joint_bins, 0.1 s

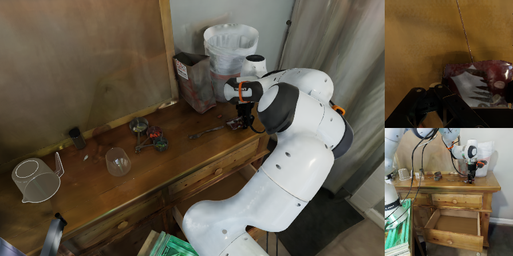R joints -26 44 44 -98 -38 128 -95, 654 138 11, 1 1 -100, -77 -64 -1, 63. Camera -198 -13 860, 62 30 -73, 42 -91 -1

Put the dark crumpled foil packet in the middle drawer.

126 125 130 128 130 126 127 66
